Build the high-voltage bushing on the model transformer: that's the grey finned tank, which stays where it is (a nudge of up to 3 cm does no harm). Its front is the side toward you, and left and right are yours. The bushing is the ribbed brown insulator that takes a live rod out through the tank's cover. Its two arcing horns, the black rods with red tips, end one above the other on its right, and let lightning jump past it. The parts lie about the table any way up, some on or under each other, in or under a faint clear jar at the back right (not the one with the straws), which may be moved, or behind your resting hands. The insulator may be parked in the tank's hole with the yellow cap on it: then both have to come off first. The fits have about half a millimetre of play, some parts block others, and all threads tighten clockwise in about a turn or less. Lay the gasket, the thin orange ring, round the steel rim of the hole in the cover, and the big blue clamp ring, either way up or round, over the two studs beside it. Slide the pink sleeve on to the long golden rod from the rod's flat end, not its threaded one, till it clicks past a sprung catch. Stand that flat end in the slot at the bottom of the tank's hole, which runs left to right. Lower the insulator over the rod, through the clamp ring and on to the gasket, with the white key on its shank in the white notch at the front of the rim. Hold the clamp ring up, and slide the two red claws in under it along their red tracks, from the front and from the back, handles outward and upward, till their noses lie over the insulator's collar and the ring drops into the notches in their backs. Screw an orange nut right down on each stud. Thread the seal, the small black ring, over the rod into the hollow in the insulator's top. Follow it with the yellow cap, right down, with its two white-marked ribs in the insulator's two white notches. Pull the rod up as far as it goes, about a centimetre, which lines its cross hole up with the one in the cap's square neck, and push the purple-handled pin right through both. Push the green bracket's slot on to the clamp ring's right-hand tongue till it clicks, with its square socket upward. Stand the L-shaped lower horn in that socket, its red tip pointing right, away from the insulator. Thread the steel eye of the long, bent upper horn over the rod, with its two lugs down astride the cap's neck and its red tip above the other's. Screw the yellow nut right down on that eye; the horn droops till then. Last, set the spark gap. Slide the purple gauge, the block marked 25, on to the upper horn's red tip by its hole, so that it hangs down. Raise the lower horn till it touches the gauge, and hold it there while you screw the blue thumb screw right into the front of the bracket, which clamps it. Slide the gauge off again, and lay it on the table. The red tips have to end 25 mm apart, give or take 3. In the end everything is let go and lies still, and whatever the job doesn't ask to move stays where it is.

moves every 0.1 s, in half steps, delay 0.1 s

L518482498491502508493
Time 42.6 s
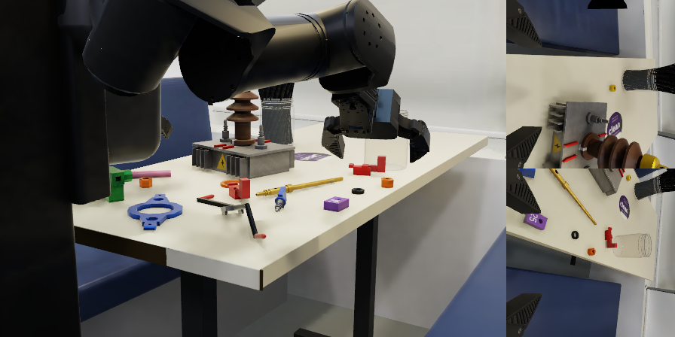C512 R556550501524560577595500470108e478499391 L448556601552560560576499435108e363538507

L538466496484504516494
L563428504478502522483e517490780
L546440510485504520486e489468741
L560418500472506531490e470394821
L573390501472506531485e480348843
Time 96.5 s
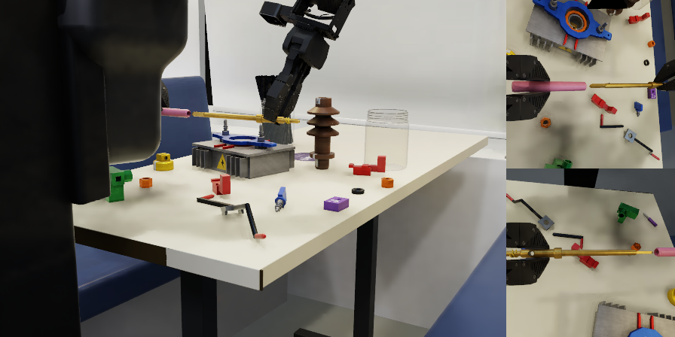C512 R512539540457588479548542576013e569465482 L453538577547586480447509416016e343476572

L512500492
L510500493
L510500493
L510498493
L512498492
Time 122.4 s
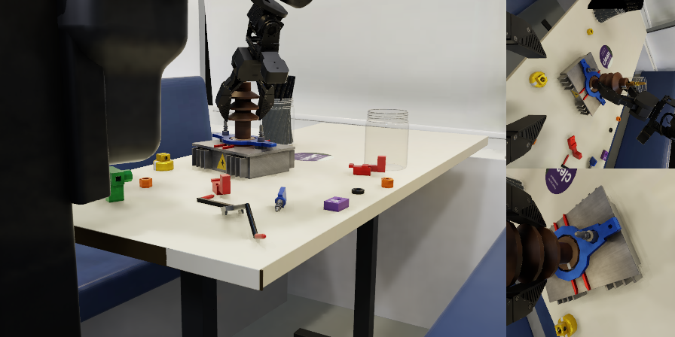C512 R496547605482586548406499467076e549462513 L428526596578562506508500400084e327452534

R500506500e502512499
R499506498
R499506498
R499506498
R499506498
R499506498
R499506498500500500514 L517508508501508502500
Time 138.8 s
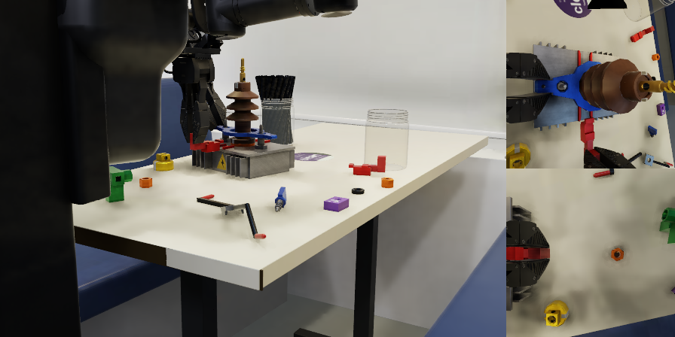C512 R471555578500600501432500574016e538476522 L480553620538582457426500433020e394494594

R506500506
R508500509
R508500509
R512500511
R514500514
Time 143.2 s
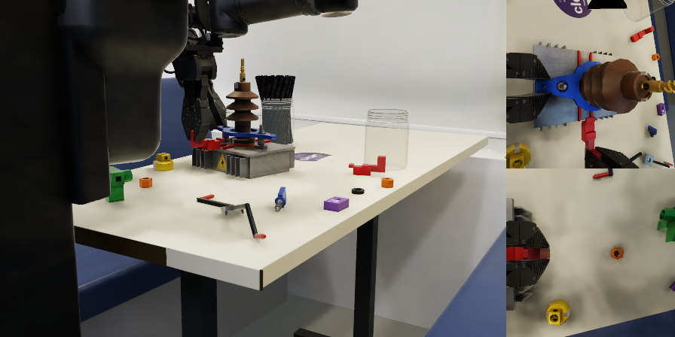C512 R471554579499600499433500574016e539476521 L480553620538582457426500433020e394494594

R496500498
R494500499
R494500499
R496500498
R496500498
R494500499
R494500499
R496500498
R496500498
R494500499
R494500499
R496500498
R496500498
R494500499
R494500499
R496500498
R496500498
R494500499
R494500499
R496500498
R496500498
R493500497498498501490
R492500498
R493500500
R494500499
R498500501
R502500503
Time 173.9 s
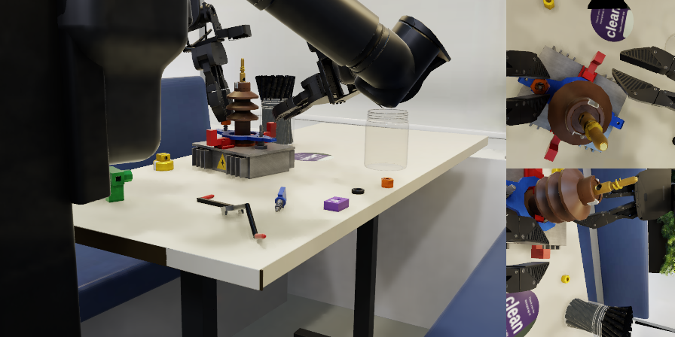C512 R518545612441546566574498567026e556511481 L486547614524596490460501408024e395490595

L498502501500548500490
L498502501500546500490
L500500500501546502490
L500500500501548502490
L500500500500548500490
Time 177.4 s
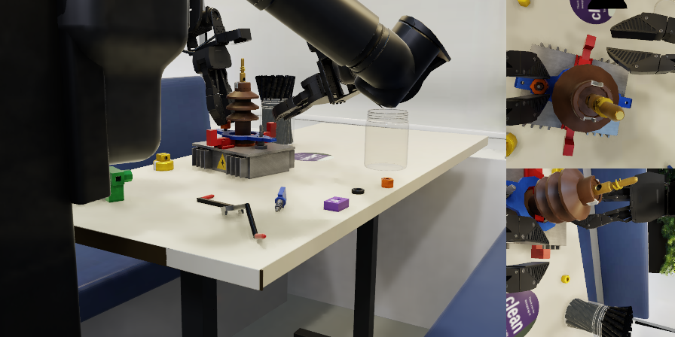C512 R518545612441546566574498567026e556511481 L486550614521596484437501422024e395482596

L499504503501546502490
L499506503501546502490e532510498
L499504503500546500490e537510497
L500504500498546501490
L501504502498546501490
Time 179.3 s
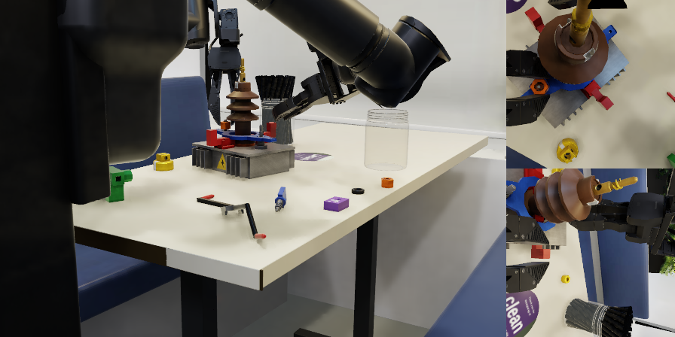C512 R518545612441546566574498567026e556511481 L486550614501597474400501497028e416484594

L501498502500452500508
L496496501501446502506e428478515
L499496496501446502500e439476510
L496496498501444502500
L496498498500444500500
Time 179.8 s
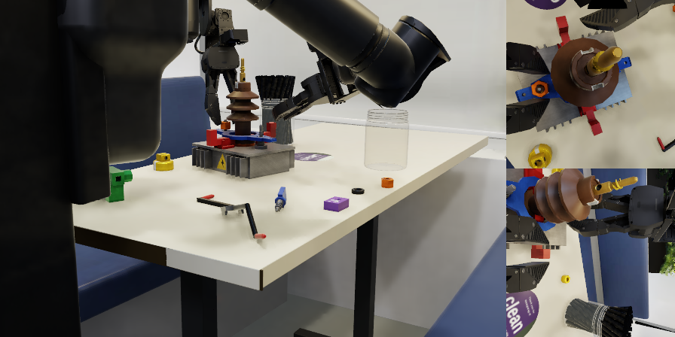C512 R518545612441546566574498567026e556511481 L487550614512597477411500454038e404481596

L498496497500446500500
L499494496500446500500
L501494497500446500493
L501496497500444500493
L499498496500468500494
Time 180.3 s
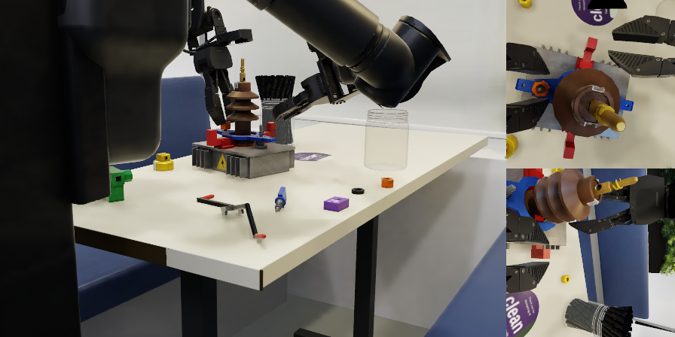C512 R518545612441546566574498567026e556511481 L486550615522597487446500416035e395480596

L498498494499494498500
L497500499499500498479
L497502499500500500479
L499504498500520500484
L501504502500540500488
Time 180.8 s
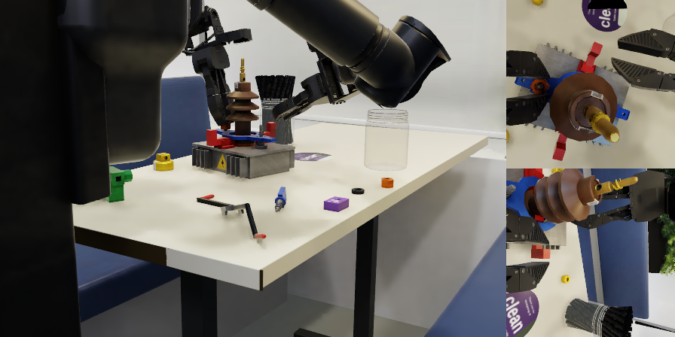C512 R518545612441546566574498567026e556511481 L486550614523597487451500413024e395481596

L499504503500546500488
L499504503501546502488
L499504503501546502490e526512499
L499504503500546500490e531514499
L500504500499546498490
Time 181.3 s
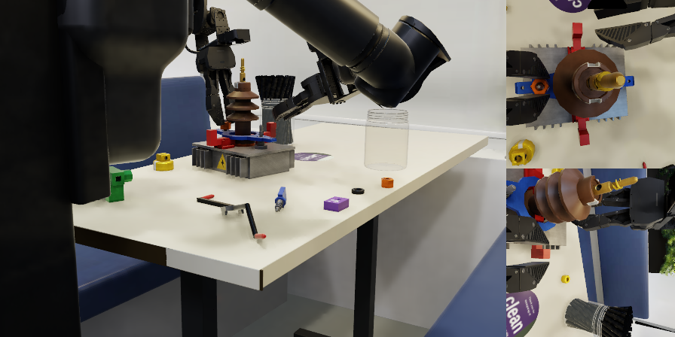C512 R518545612441546566574498567026e556511481 L486550614515597480419500441024e399481596

L501504502500546500490
L501504502501546502490
L501504502500546500490
L500504500500546500490
L501504502498546501490
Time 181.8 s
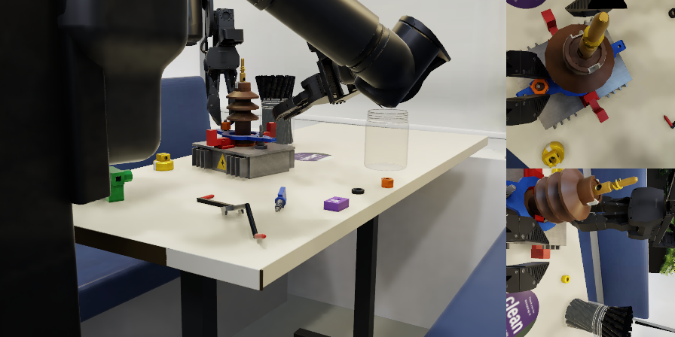C512 R518545612441546566574498567026e556511481 L486550614506597475402501481024e409483595

L501504502498526501490
Le513494498
hold
hold
L500500500502500499514
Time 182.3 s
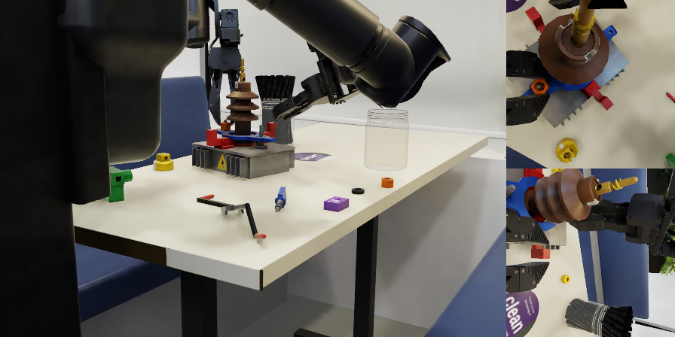C512 R518545612441546566574498567026e556511481 L486550614501596474400500496024e417483594

L500500500502500499508
L500498500500476500513
L499496503501452502508
L497496502501444502506
L499496496500446500500e439478510
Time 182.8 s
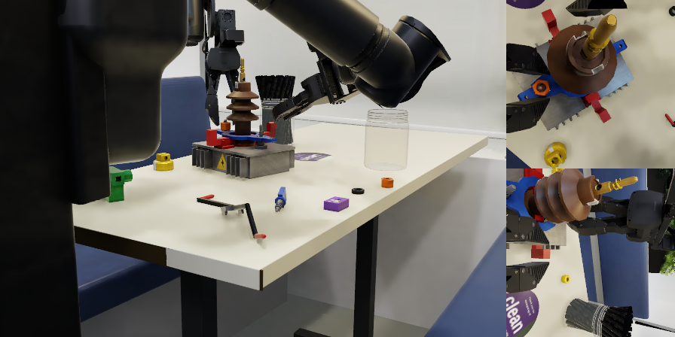C512 R518545612441546566574498567026e556511481 L486551615507597475404500473036e409481595

L498496497500446500500e444480506
L494496499501446502500
L498496497500446500500
L499494496500446500500
L501492497500444500493
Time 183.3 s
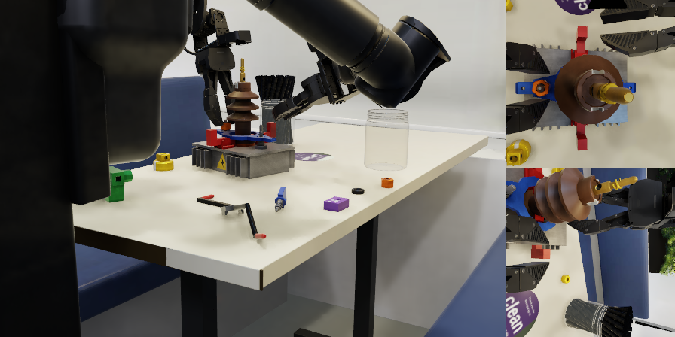C512 R518545612441546566574498567026e556511481 L486551615518597482429500429038e397479597

L501494497502444499493
L499496496500470500494
L498498494499494498500
L499500498499500498479
L499502498500500500479
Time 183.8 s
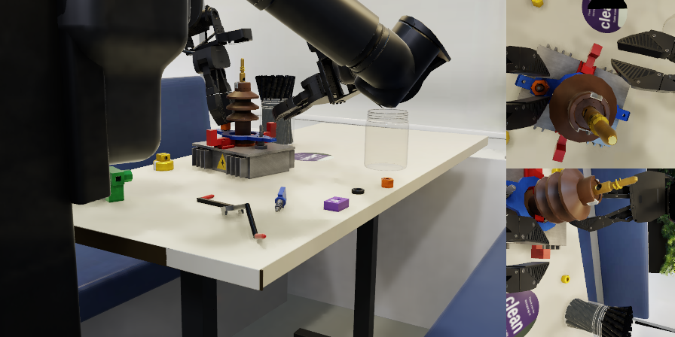C512 R518545612441546566574498567026e556511481 L486550614523597489453501412029e395479596

L499504498500520500484
L501504502500540500488
L501504502500546500488
L501506502501546502488
L500504500501548502490e526514499
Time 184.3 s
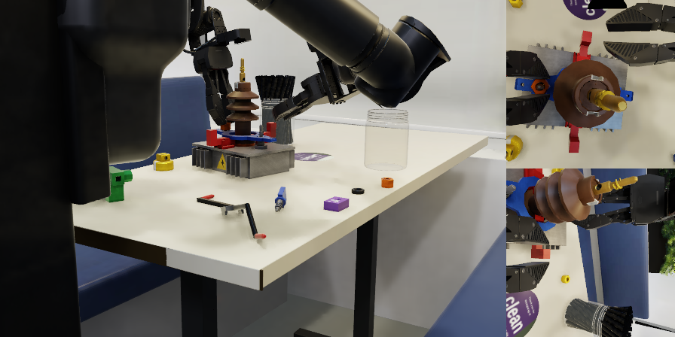C512 R518545612441546566574498567026e556511481 L486550614519597482431501428024e396479596

L500504500500548500490e531516499
L500506500497546499490
L501504502498546501490
L501504502500546500490
L500504500500546500490
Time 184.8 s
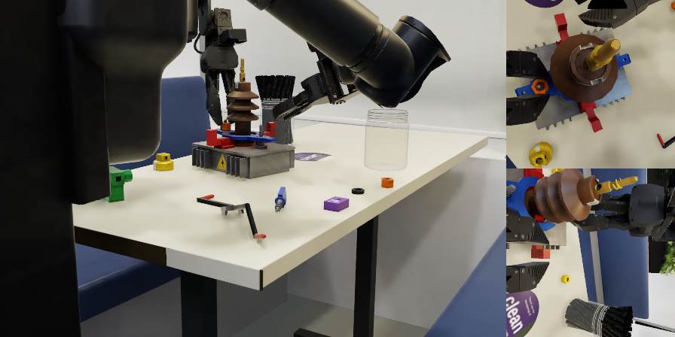C512 R518545612441546566574498567026e556511481 L486550614510597476407500464024e405481596

L500504500500546500490
L500504500500546500490
L501504502500526500490
L501504502
hold
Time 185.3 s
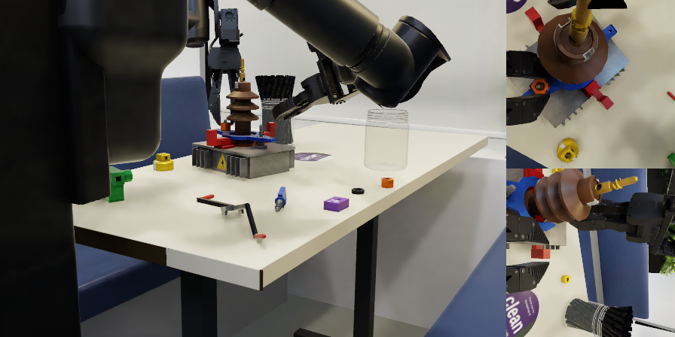C512 R518545612441546566574498567026e556511481 L486550614501597475400501497024e417482594

hold
hold
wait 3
L500500500500498500514
L500498500500498500508
L500498500500476500514
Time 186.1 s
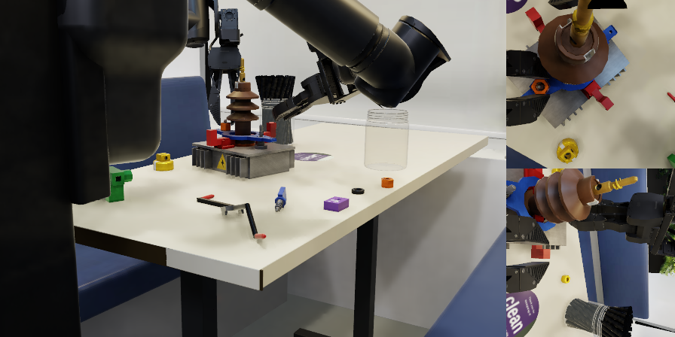C512 R518545612441546566574498567026e556511481 L486550614502597474400501497027e416482594

L499498503500452500509
L496496501500444500506
L499496496500446500500e439478510
L499496496500446500500e448480506
L496496498501446502500
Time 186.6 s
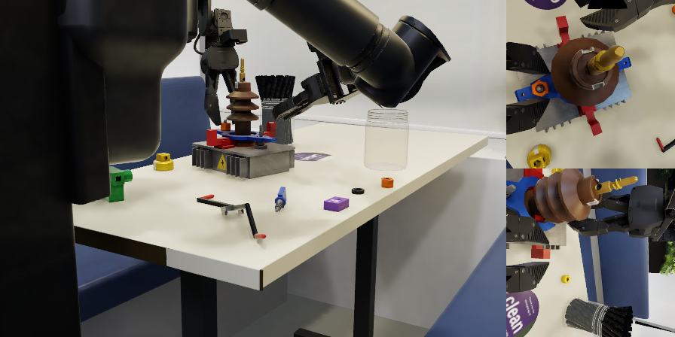C512 R518545612441546566574498567026e556511481 L487550614512596476409501459038e404480596

L498496497500446500500
L499494496500446500500
L499494498500444500493
L501494497500444500493
L499498496500468500494
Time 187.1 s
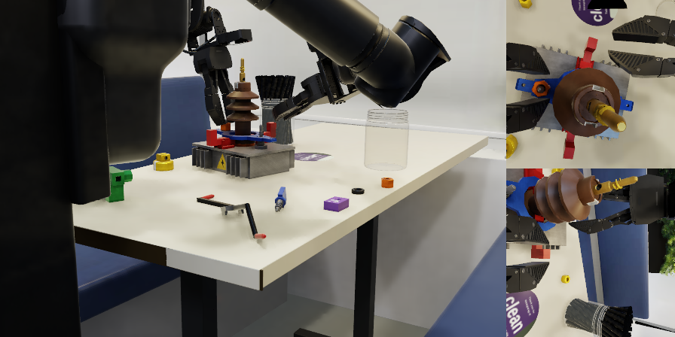C512 R518545612441546566574498567026e556511481 L486550615521597486442501419037e395478596

L498498494500494500500
L497500499500500500479
L497502499498500501479
L497504499498520501484
L498506501500540500488
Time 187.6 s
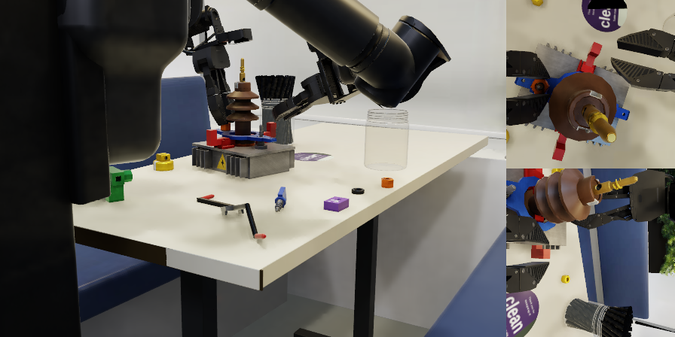C512 R518545612441546566574498567026e556511481 L486550614523597488453500412024e395479596

L498506501500546500488e512508499
L498506501500546500488e519512499
L498506501500546500490
L499504503500546500490
L499504503499546503490
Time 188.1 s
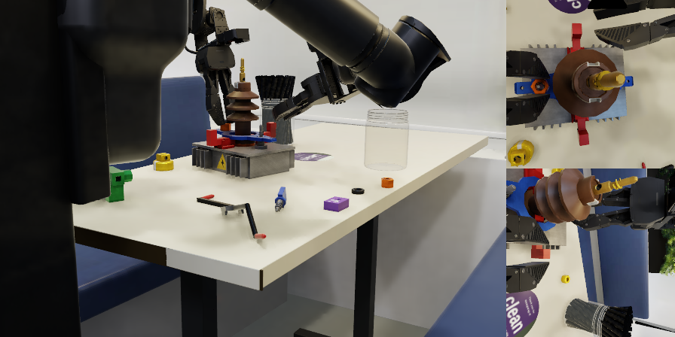C512 R518545612441546566574498567026e556511481 L486550614516597480419501441024e399480596

L499504503499546503490
L499504503500546500490
L499504503500546500490
L499504503500546500490
L499504503500546500490
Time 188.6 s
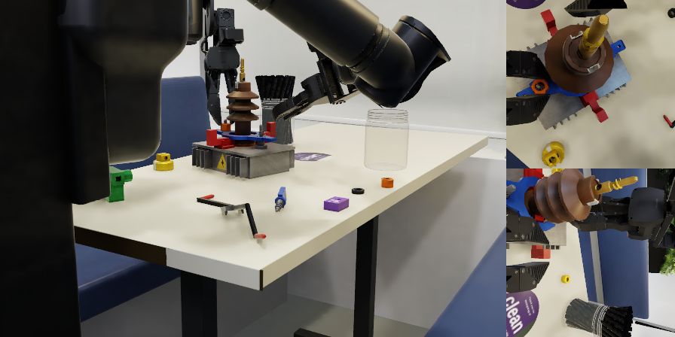C512 R518545612441546566574498567026e556511481 L486550614507597475403501477024e409481596

L499506503500524500490
L501504502
L501504502
L501504502
L500504500
L500504500
L501504502
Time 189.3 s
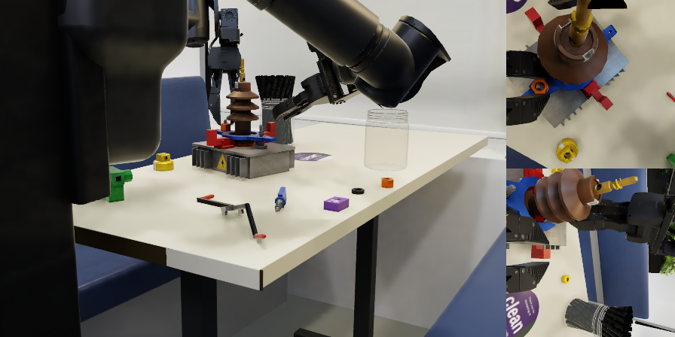C512 R518545612441546566574498567026e556511481 L486550614501597474400501497024e417482594

L501504502
L501504502
L500502500500500500514
L500498500500500500508
L501498502500476500514
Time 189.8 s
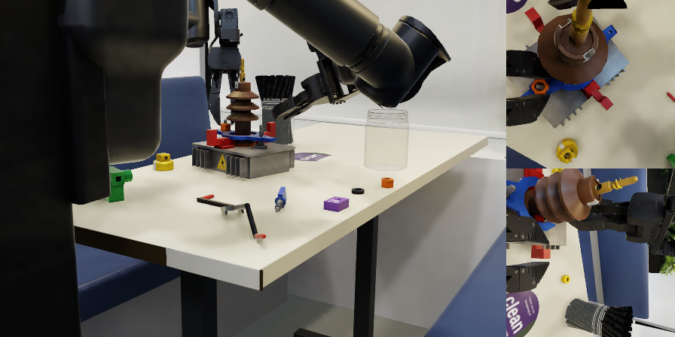C512 R518545612441546566574498567026e556511481 L486550614502597474400501497027e416482594

L501498502500452500509
L496496501501444502506
L499496496500446500500e439478510
L499496496500446500500e448480506
L494498499501444502500
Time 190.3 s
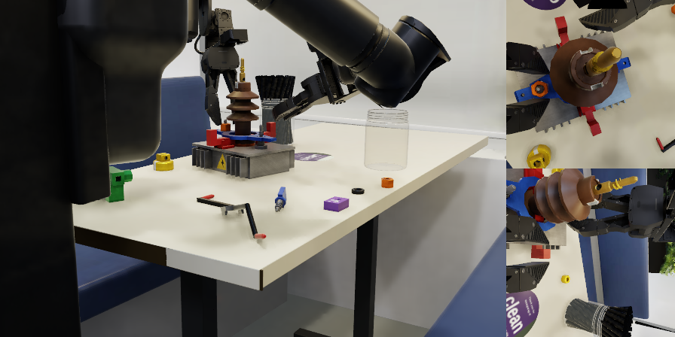C512 R518545612441546566574498567026e556511481 L487550614513597477411501454038e403480596

L497496495500446500500
L499494496500446500500
L501494497500446500493
L501494497500446500493
L498496497500468500494
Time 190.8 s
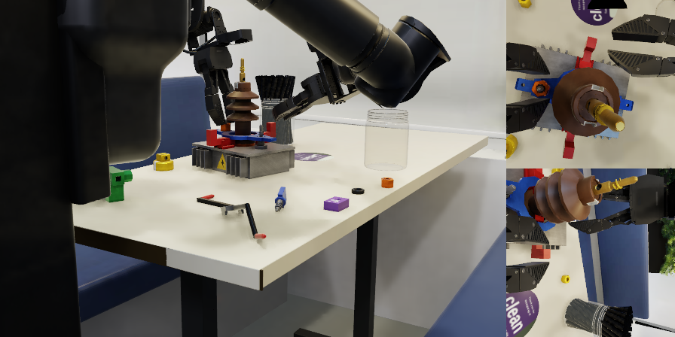C512 R518545612441546566574498567026e556511481 L486550615522597487446501416035e395478596

L499498496499492498500
L499502498499500498479
L497504499500500500479
L497504499500520500484
L498504501500540500488
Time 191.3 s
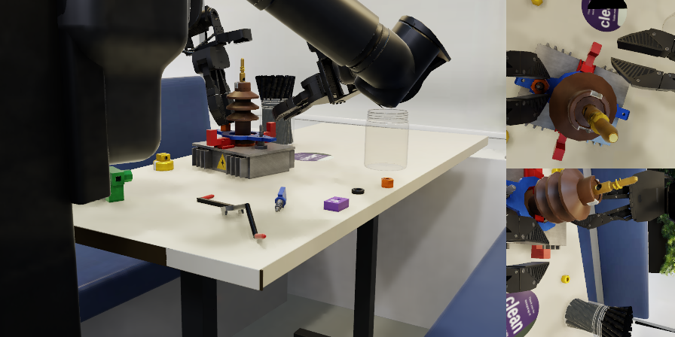C512 R518545612441546566574498567026e556511481 L486550614523597487450500413023e394479596

L500500500500500500488
L500500500500500500488
L499498498502512499490
L497498499500508500490
L499498498
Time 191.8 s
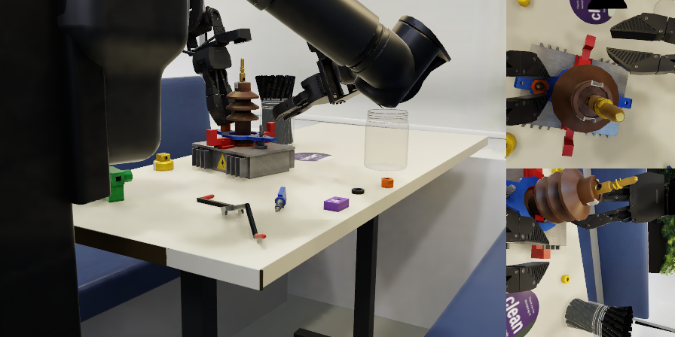C512 R518545612441546566574498567026e556511481 L486550614522596485441501419024e395478596

L500500500
L498500501500520500490
L498500501499542503490
L500500500500500500490
L500500500500500500490
L499498498502512499490
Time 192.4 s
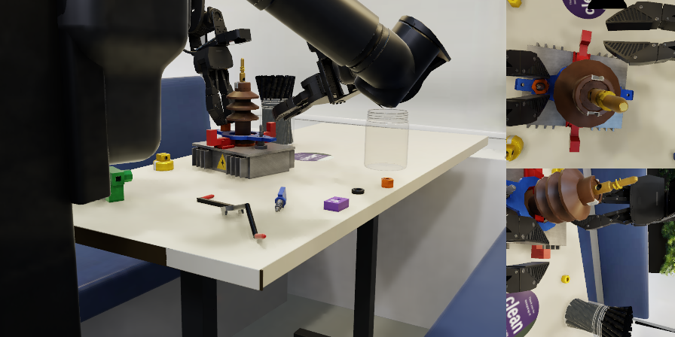C512 R518545612441546566574498567026e556511481 L486550614520596483433500426025e396478596

L499498498500508500490
hold
hold
R508504490503492491500 L499498498500502500514
R517506479505484482500 L499498498500502500509
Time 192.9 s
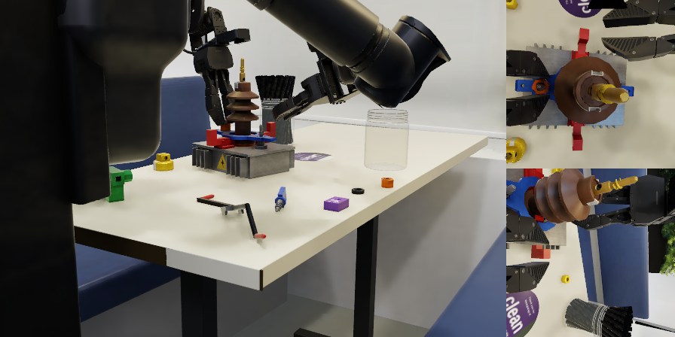C512 R518545611441547566574497568026e557511480 L486550614519596482430501429025e396478596

R534512465510472469505 L498486501498500501507
R546516457514464459505 L493474504
R551522451514462457508 L482456505499494496500
R551520451514460457506 L469444504497490492500
R551522451514460457508 L436450490495476482512
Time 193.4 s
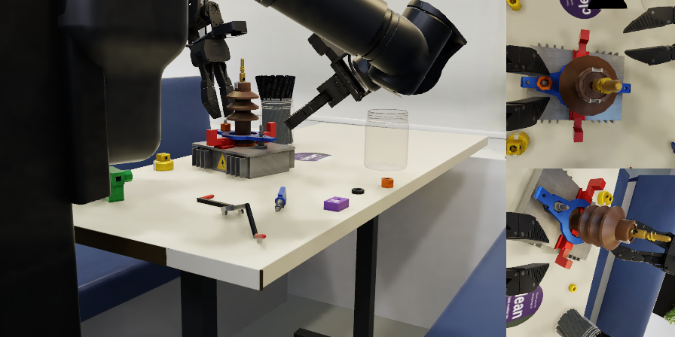C512 R526548601440559554545470584032e561506478 L483544614521596481431501428032e390477595

R553518453515462458505 L410462474491464472512
R551518451515462458507 L390472465487460470519
R554518452516462456505 L394472458487460470514
R553518453516462456507e504490499 L395474462489458469519
R551518451514460457505e504492499 L393474463490460471513
